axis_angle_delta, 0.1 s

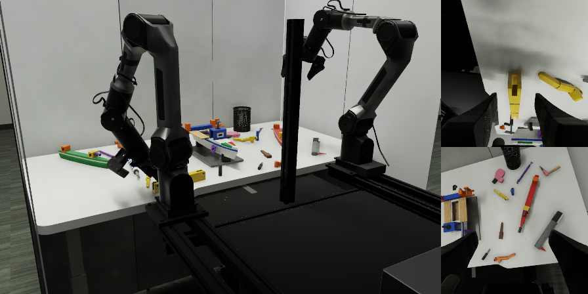R 265 -287 293, 53 4 -85, -15 -98 -14, 100. L 182 285 48, 6 -49 -87, 99 14 -1, 51. Camera -816 626 453, 84 -46 -29, -49 -87 -1

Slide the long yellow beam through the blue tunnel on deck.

right position: 0.0 0.0 0.0
left position: -0.2 -0.7 -1.9; rotation: -0.31 0.12 -0.94 1.0; gripper: 5.0
